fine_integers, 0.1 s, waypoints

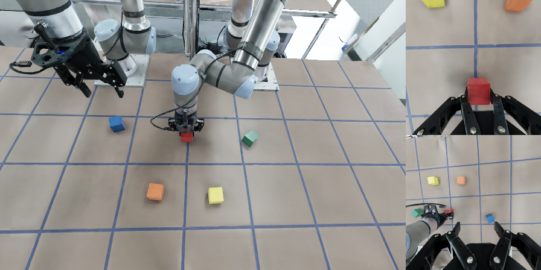R 473 -222 323, 5 6 -100, -4 -100 -6, 88. L 430 -6 51, 0 0 -100, 1 -100 0, 50. Camera 814 18 707, -50 6 -87, 2 100 6
47314,-22232,32262,-30790,589,-821,8760,43018,-550,5054,31399,83,76,5001

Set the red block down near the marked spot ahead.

47315,-22231,32266,-30790,588,-822,8760,42841,-493,4323,31416,128,30,3834
